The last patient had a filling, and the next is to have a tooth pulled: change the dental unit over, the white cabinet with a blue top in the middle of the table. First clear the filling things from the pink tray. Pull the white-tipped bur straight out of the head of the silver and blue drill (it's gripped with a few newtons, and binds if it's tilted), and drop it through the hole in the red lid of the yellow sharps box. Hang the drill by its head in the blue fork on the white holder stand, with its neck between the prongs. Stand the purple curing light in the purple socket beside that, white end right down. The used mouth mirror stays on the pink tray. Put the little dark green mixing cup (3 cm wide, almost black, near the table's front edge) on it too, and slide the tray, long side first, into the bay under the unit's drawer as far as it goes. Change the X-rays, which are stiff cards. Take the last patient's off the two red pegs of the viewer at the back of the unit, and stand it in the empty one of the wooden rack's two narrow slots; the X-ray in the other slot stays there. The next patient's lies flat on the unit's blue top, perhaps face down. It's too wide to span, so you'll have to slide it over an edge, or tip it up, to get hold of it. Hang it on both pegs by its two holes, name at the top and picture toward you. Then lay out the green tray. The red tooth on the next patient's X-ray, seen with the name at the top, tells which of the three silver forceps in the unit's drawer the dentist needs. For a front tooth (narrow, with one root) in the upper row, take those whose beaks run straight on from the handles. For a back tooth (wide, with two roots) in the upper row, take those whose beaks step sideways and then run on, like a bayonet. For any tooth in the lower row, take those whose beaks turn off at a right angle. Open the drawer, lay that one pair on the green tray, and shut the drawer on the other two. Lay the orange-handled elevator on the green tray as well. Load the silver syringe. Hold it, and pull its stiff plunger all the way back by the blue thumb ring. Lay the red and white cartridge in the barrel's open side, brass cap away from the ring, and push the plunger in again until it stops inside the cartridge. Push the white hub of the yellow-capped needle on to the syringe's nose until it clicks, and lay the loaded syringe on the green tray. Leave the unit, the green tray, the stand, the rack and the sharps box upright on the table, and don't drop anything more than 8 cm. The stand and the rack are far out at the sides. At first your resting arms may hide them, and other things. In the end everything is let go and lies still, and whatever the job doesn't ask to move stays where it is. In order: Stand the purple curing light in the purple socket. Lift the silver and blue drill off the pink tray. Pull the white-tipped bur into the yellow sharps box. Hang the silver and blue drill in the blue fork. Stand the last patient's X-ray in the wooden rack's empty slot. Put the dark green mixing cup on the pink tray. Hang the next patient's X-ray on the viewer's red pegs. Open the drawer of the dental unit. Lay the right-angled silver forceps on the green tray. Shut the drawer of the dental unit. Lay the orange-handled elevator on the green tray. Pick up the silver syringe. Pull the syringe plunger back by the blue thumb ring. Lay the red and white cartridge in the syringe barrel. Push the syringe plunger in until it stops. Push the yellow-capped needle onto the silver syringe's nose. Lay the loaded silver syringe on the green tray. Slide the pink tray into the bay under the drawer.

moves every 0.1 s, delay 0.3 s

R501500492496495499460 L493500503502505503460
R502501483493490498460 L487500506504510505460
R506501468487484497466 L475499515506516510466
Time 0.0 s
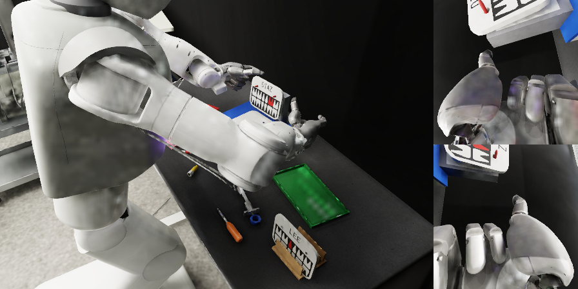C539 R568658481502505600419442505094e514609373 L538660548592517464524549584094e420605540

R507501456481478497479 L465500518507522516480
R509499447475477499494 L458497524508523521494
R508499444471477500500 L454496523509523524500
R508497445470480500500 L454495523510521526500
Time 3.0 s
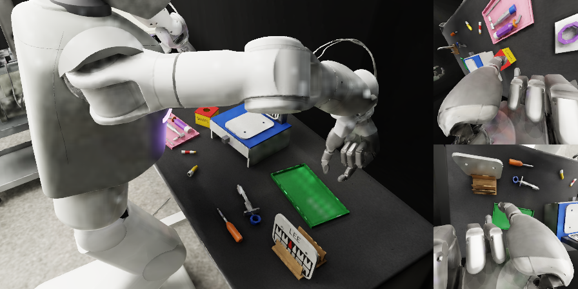C539 R573656408450575457414454522030e521569376 L471672557485585449550551570031e398570551

L483524463507507476500
L483520468507506481500
L488513477505504487500
L492509483503503491500
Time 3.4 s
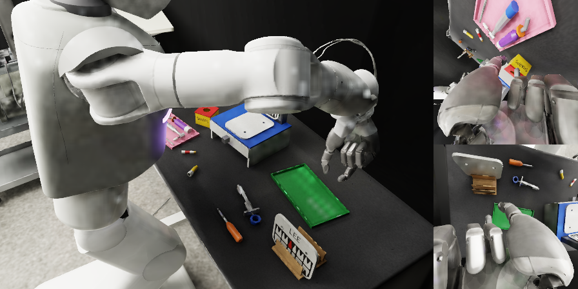C539 R573656408450575457414454522030e521569376 L463687537527585454575511565031e386581551

L497504492502502495500
L499502497e496503499
Le495502499
L498501501
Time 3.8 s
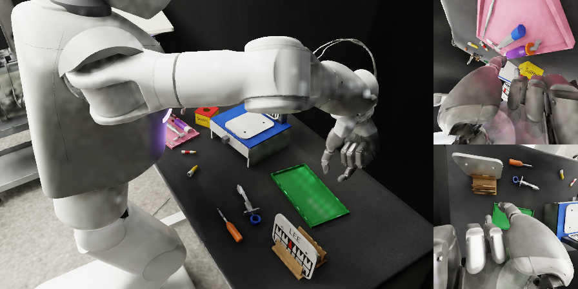C539 R573656408450575457414454522030e521569376 L458692528540582458579492561031e389588550

hold
hold
hold
hold
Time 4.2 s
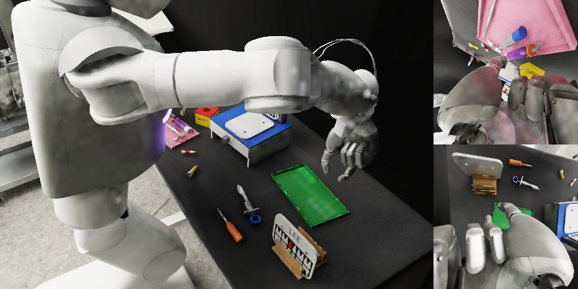C539 R573656408450575457414454522030e521569376 L458692528540582458579492560031e388589550

L503506501
L507511503500502500500
L505515501
L502517499
L500515498e500516496
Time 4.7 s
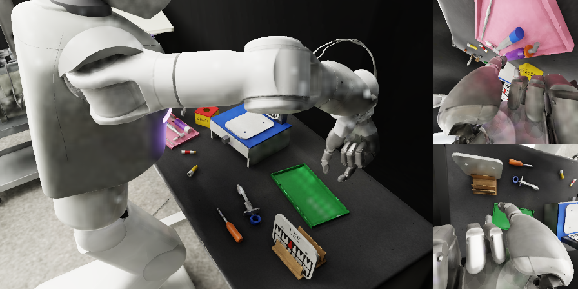C539 R573656408450575457414454522030e521569376 L459694529540582458579491560031e389590550

L500513498e496515496
L496509500
L498503499
L498502499
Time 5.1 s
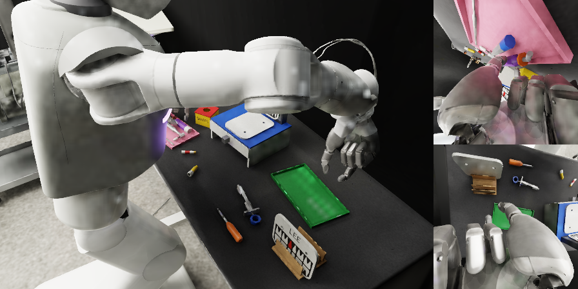C539 R573656408450575457414454522030e521569376 L461700529540581458580491559031e392595549

L498502499
L498502499
L498502499
L498502499
L498502499
L498502499
L498503499
L498504499
L500500500500500500500
L500500500
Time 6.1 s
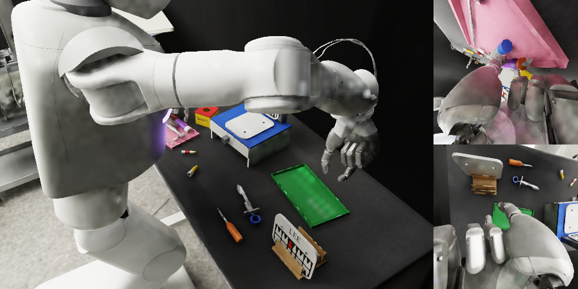C539 R573656408450575457414454522030e521569376 L461701529541581458580490559031e392597548

L499500500
L500499500
hold
hold
hold
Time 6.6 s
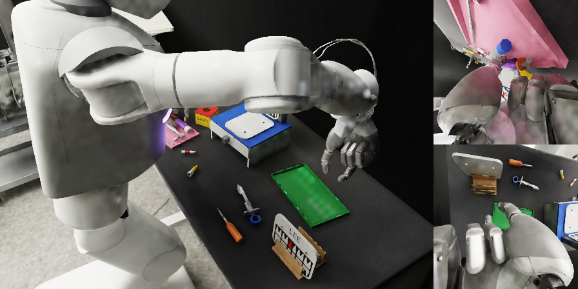C539 R573656408450575457414454522030e521569376 L461701529541581458580490559031e392597548

L499500500500500500469
L500500500500500500469
L500500500500500500482
L500500500500500500482
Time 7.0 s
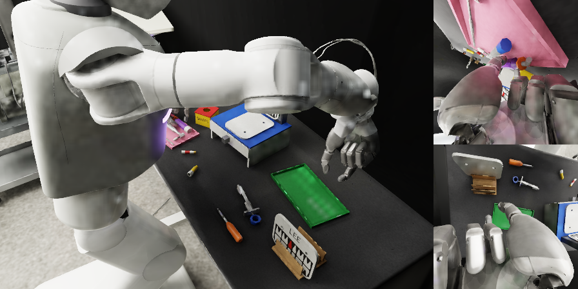C539 R573656408450575457414454522030e521569376 L461701529541581458580491559026e392597548

L500500500500500500482
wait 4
L500488500
L500475500
L500471504496493501490
L498472506492487502490
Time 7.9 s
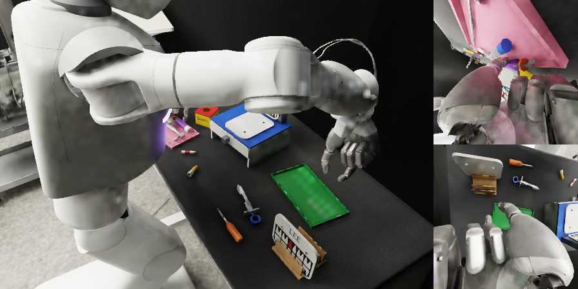C539 R573656408450575457414454522030e521569376 L461700529540581458580491559021e391596549

L495481509484478504490
L494489511478469505490
L492492509475467506490
L492492510473465507490
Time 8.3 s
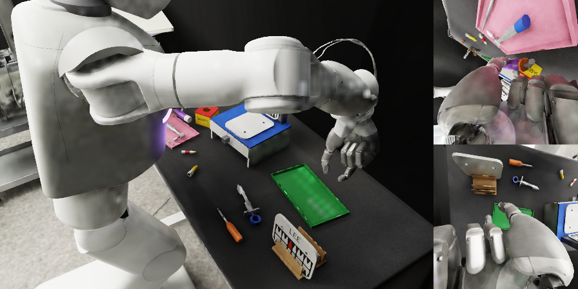C539 R573656408450575457414454522030e521569376 L460689530545578456570500571021e382589549

L491493512472465507490
L491495512471465507490
L491496512471465508490
L491496512471466507490
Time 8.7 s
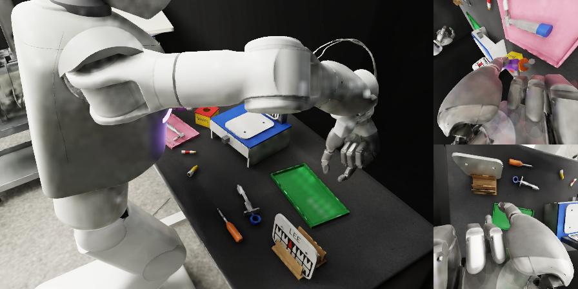C539 R573656408450575457414454522030e521569376 L457685535562565455525538589021e373586547

L491496513471466506490
L491497512470467506490
L491496512470467504490
L492495513470466503490
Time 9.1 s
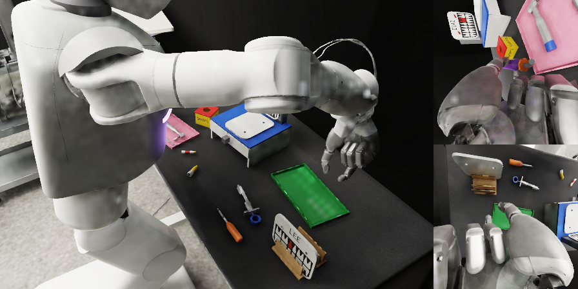C539 R573656408450575457414454522030e521569376 L453683541577554466475575562021e367583545

L491495512469466503490
L491495512470467502490
L491494513470467500490
L491494513470466499490
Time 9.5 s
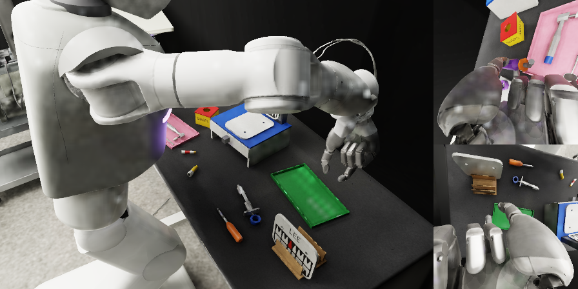C539 R573656408450575457414454522030e521569376 L449682546587547486452588500021e363581544

L490494513470466498490
L490495513470466498490
L491495513471466497490
L491496512472466496490
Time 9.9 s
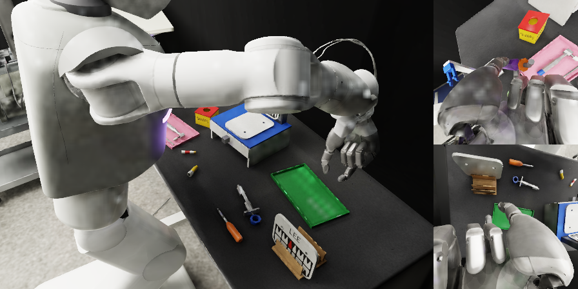C539 R573656408450575457414454522030e521569376 L445680551588546507465575444021e359579542

L491498512475469496490
L492498512478473496490
L494499510482478496490
L496500508486482497490
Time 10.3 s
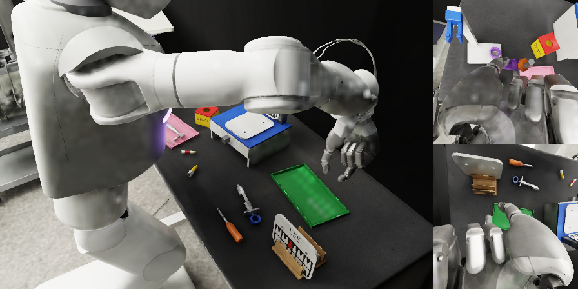C539 R573656408450575457414454522030e521569376 L440678556579551533515536408021e356578540

L497500506490487498490
L497500504494491498490
L499500502497495499490
hold
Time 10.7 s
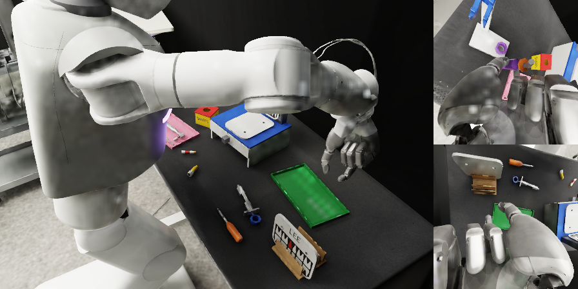C539 R573656408450575457414454522030e521569376 L438678560570557543546511412021e355578539

hold
hold
L506500508499500499490
L513500515497500498490
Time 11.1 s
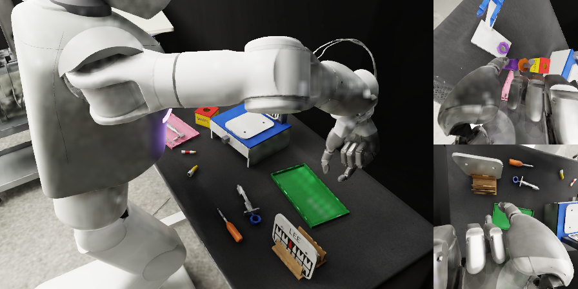C539 R573656408450575457414454522030e521569376 L438678561568558545551507414021e355578539

L518500518496500497490
L520500522497500496490
L517503518497501496490
L513508512497501498490
L507513505
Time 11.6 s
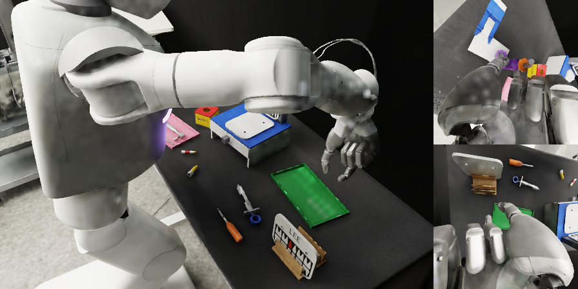C539 R573656408450575457414454522031e521569376 L443678568570557543552502414021e361580543

L503516500
L500516499
L500515498
L501508499
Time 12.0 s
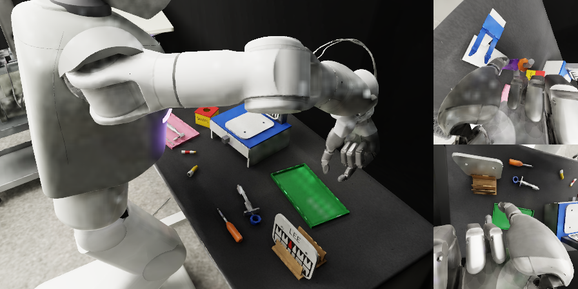C539 R573656408450575457414454522031e521569376 L447681573571557541551498414021e369583546

L501502499
hold
hold
L500500499500500499522
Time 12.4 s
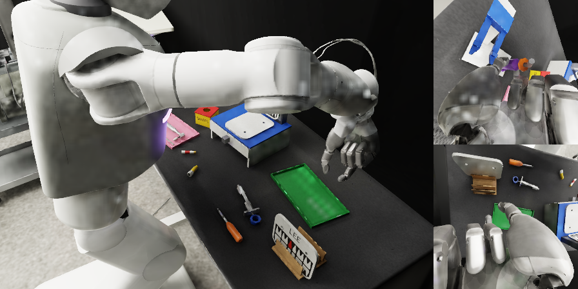C539 R573656408450575457414454522031e521569376 L448687573571557541551498414021e373585547

L500500499500500500522
L499501500500500500516
hold
hold
hold
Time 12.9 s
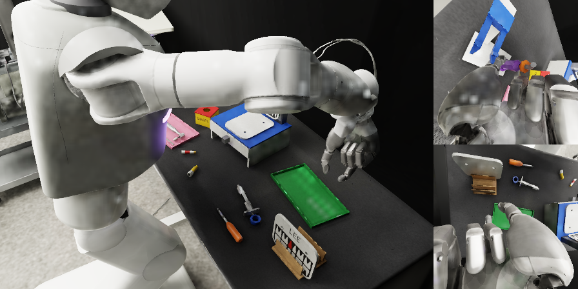C539 R573656408450575457414454522031e521569376 L448687573571557541551498414036e373585547

hold
hold
hold
L490493495
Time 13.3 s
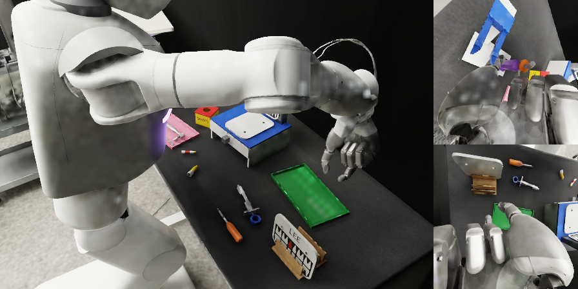C539 R573656408450575457414454522031e521569376 L448687573572556541551498414038e373585547

L481486490
L479485487505505502500
L481486484509510504500
L490494485516519506500
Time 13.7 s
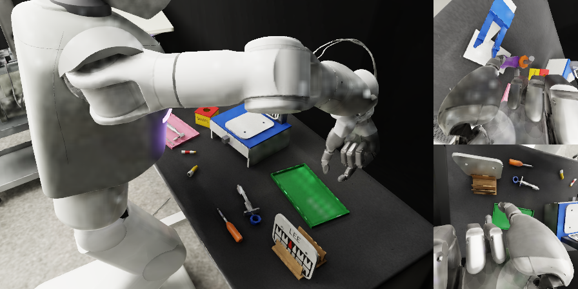C539 R573656408450575457414454522031e521569376 L445685571572556541551498414038e369584546

L499502484523528508500
L505504483526533506500
L505505483528536505500
L507505483527537504484
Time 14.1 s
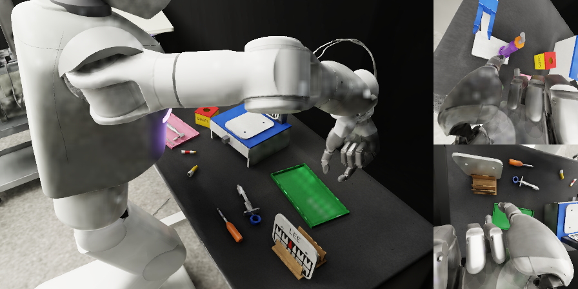C539 R573656408450575457414454522031e521569376 L439681564577555534528520406038e361580543

L508505483526538503484
L508506482525539502495
L508506482524539501500
L508505481524539501500
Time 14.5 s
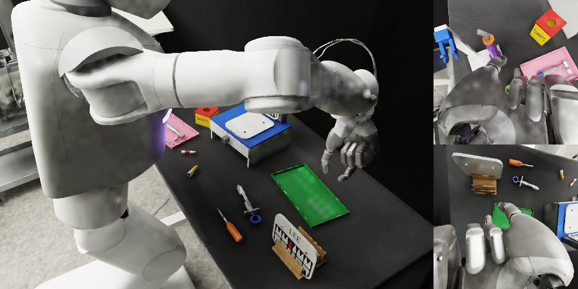C539 R573656408450575457414454522031e521569376 L441684557585551510474558423027e362580543

L508506481524539500500
L507506481524539499500
L507506481524539499500
L507506481523539498500
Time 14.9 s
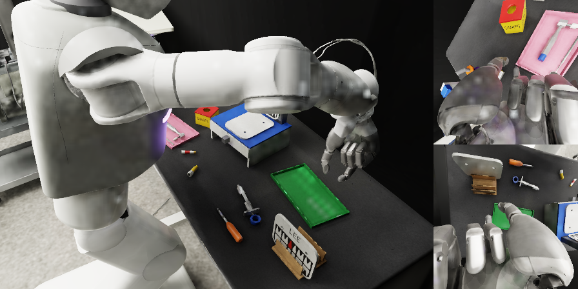C539 R573656408450575457414454522031e521569376 L445686550582555482442576471024e364581544

L507506481523540497500
L507506481524540496500
L507506480523539495500
L507505480523539494500
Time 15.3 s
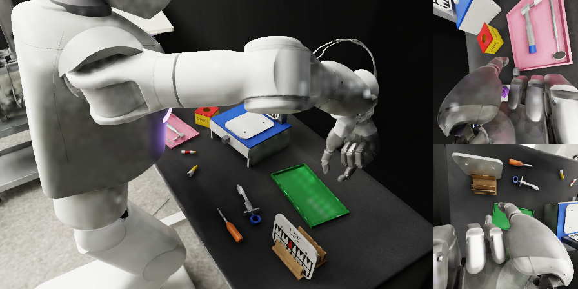C539 R573656408450575457414454522031e521569376 L448688541561567457451574545024e369583546

L507505480523540494500
L507505481522539493500
L507505481522539492500
L506504483520535492500
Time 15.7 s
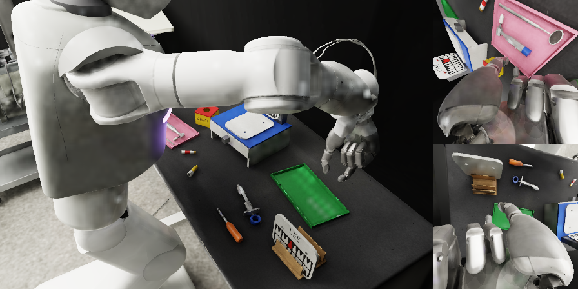C539 R573656408450575457414454522031e521569376 L451691532538580454499550587024e373585548

L505503485517531492500
L504503488514526494500
L504502490511521495500e514500503
L503501493508514496500e511499502
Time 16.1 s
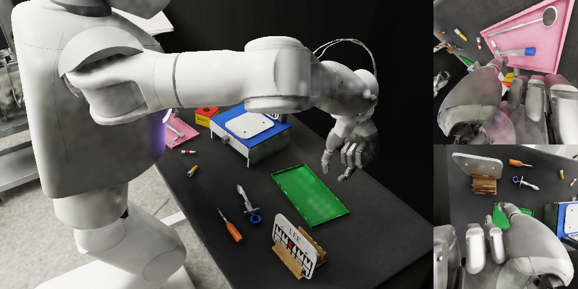C539 R573656408450575457414454522031e521569376 L454693524524590465554518582024e378586549

L504499496506509496500
L500501498503505499500
hold
hold
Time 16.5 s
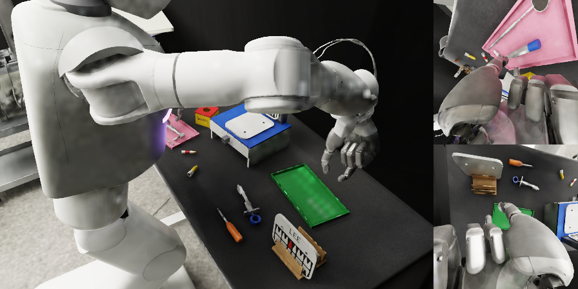C539 R573656408450575457414454522031e521569376 L455694520522594473576501565024e383587550

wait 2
L500509500
L500518500
L500519499
L499518499
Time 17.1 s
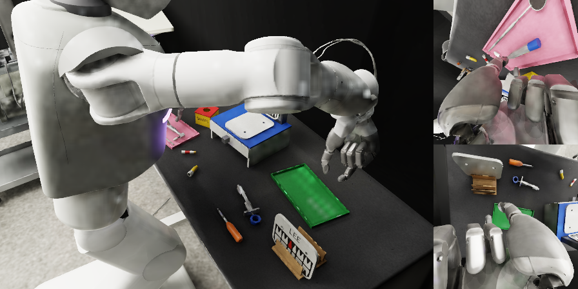C539 R573656408450575457414454522031e521569376 L455695520521594474577500563024e384587550

L499510499
L500502498
hold
hold
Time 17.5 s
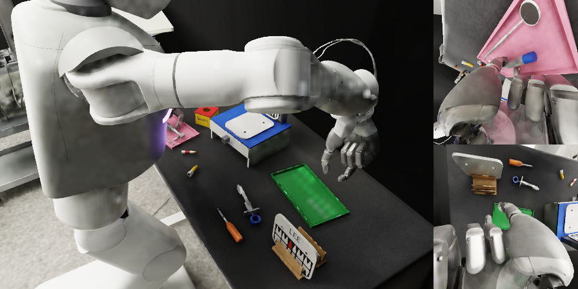C539 R573656408450575457414454522031e521569376 L454702520521594474577500563024e390591550

hold
L500500500
L500501500
L500502500
hold
L500501500
L500500500
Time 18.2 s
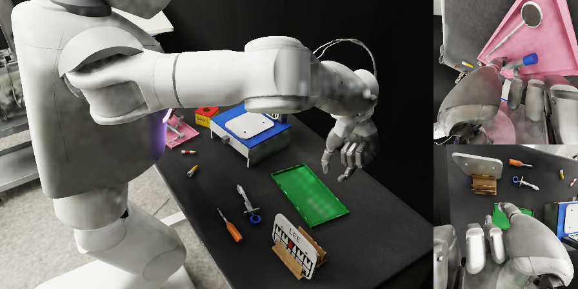C539 R573656408450575457414454522031e521569376 L454702520521594474578500563024e390592550

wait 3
L500500500500500500477
L500500500500500500477
L500500500500500500490
L500500500500500500490
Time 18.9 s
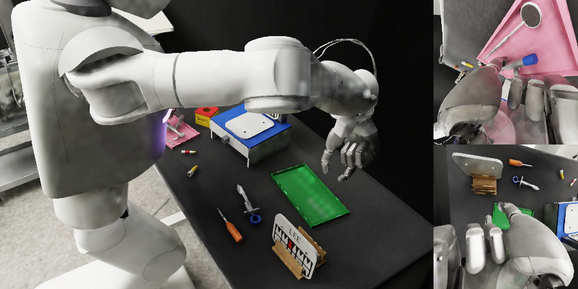C539 R573656408450575457414454522031e521569376 L455703520521594474578500563019e390592550

L500500500500500500490
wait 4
R495501505506503502491 L500492500
R489502510512506504491 L500485500
R478503518520510509500 L502477500500501499490
R468504526527513514500e495495482 L503471498500502498490
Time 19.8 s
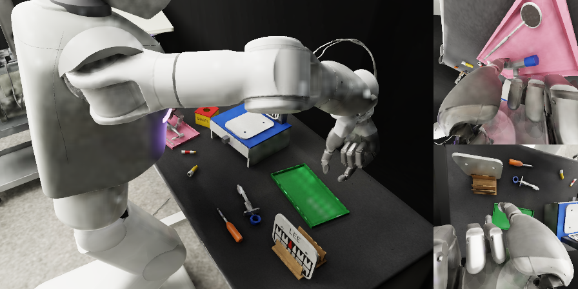C539 R573656408450575457414454522031e521569376 L455703520521594474578500563014e390592550

R459504530525514519500e497495490 L510470489498507492490
R454501535522513523500 L517471480497512487490
R451503535518511524500 L519471476498516485490
R450503534515510525500 L520471475498518484490
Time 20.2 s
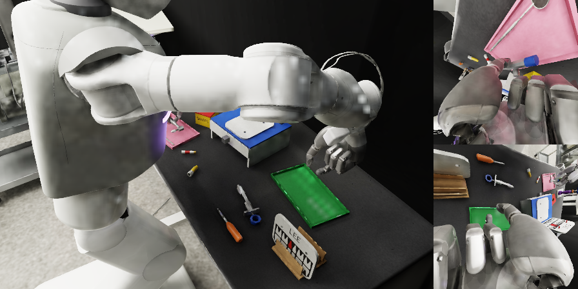C539 R562658416434574488425436517023e520569368 L455693519522594473579500562014e383587550

R449502534513510526500e503508509 L520470474499519483490
R449502534511510527500e504510512 L520470474501520483490
R449500535510510528500 L519470474502521483490
R448501533509510530500 L519470473503521483490
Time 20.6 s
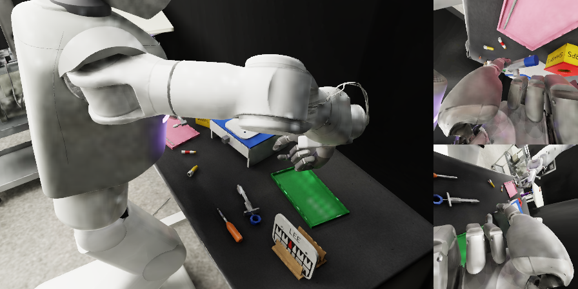C539 R538658434411538524461408504023e520574367 L464679507535585461590480539014e382585550

R448501533507510531500 L519471474504521483490
R447501534506510532500 L518471475504520483490e511505500
R448501533505510533500 L515474478504517484490e508506500
R448501532503510534500 L511480481504515487490
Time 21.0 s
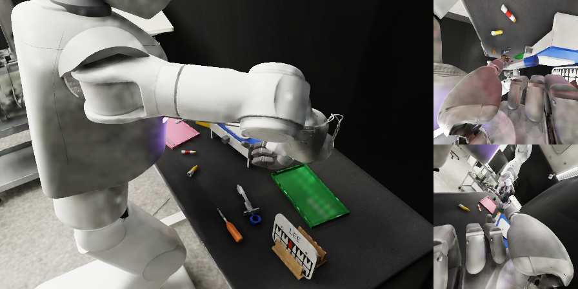C539 R515658449409492541505400492023e521581373 L472666496543577452589456509014e387585551

R456501527502508530500 L511482484503513489490
R463500522501507525500 L509485486503510490490
R473500516500505518500e492526502 L506489490502507492490e502506499
R483500510500503512500e492521497 L504492493501505495490e498507499
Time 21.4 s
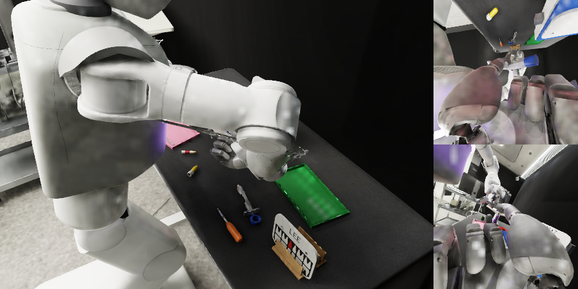C539 R493658464433448553551416482023e521594381 L478656487546570445577438485014e392586551

R492501504500502506500 L500498497501503498490
R497501501
hold
hold
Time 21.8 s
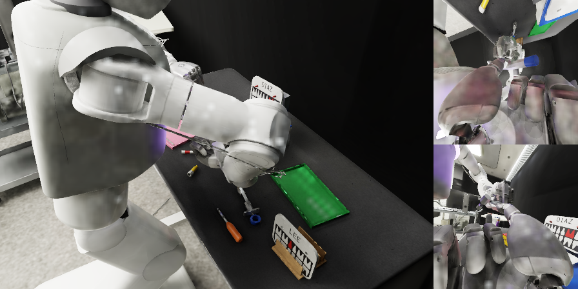C539 R483658470451433556568431477023e518603383 L481651484547567442568431476014e394587551

hold
R497495504502502500500
R493489508504504500500
R492489508503503500500
R493490508e497505492
R494491508e497505491
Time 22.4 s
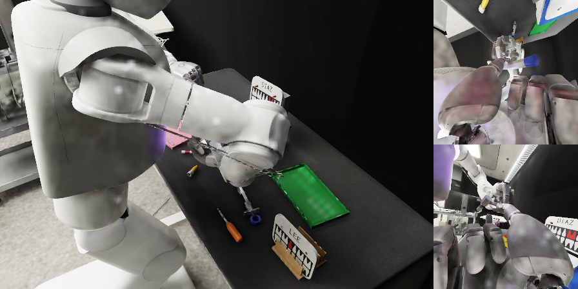C539 R482656471453432556568432474023e518604383 L481651484547567442568431475014e395587551

R495493505
R497496503
hold
R501500500500501500478
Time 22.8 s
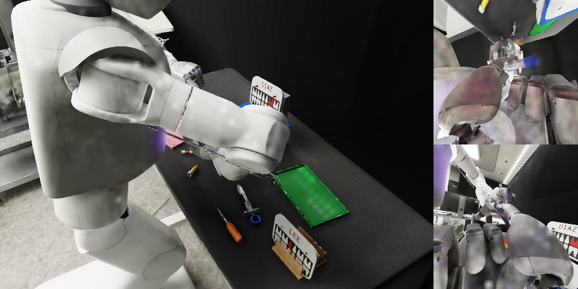C539 R479653474454431555568432471023e517605381 L481651484547567442568431475014e395587551

R500500500500501500478
hold
hold
hold
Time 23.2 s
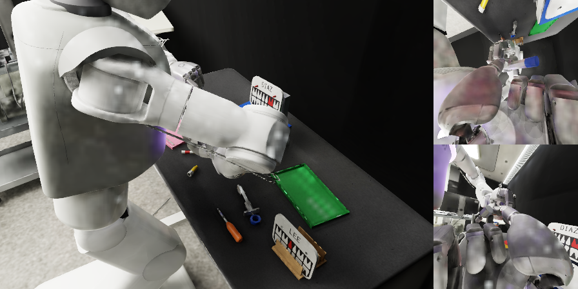C539 R478651475454431555567432471007e517605380 L481651483547566442567430475013e395587551

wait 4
L500500500500500501516
L500501500500500501516
L500501500500499500510
hold
hold
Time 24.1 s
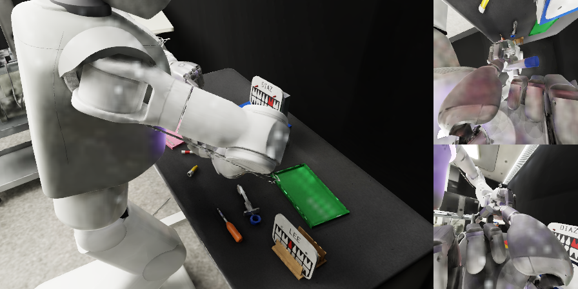C539 R478651475454431556567432471007e517605380 L481651483547567442568431475018e395587551

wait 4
L498495503
L496490506
L495486510
L494483513499499500500
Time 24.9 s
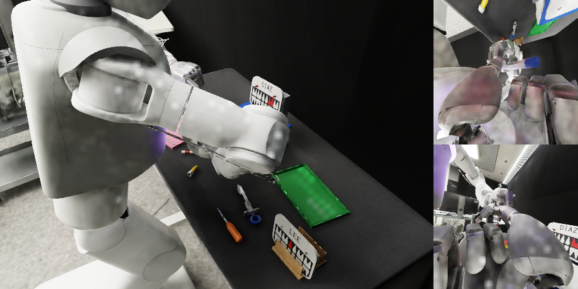C539 R478651475454431556567432471007e517605380 L480651484547567442568431475023e394587551

R505501502499504505496 L500482514493495500500
R509501503498508509496e494511490 L505483515489491500500
R514502505496513516496e491515486 L511489513485490502500e494509498
R520503507495517522496 L516494510481489504500e502514499
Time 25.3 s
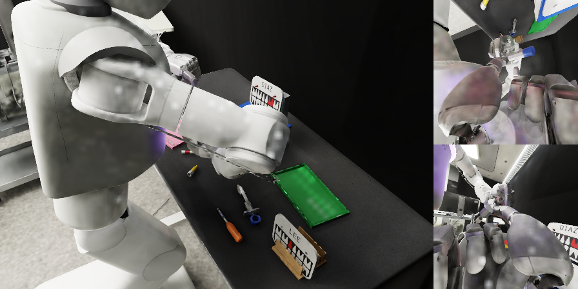C539 R479651475456430556568433470007e517606380 L478644488548565441568430479023e388585551

R522502508495518524496 L517502507480488506500
R524501509496518526496 L519505506480488506500
R525501509497516528496 L516505505481490505500
R524499509498515528496e489516493 L512504504482492504500
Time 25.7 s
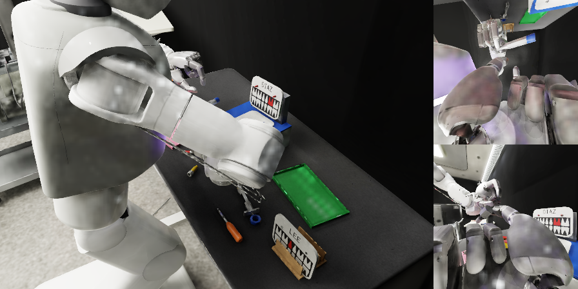C539 R486652478490426567576451457007e513611376 L484640494556552436573432508023e387588550

R523499511500514528496e488517494 L510503503485493503500e499519495
R524500511501513529496 L508502502487494503500e495520494
R517497512502510525496 L504505502488495503500
R512496512503508521496 L505503501491496502500
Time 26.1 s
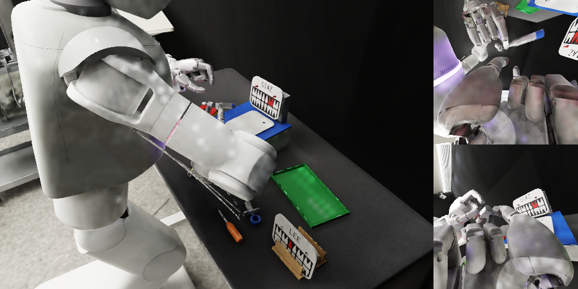C539 R499651483539435566577483438007e510616374 L491641496563537432574444537024e392594549

R508497509503505515496 L504501501493497501500
R505498507502503510496 L503500501495497500500e494512495
R502499504501502505496 L502501500498498500500e493510496
Re496504498 L499503499
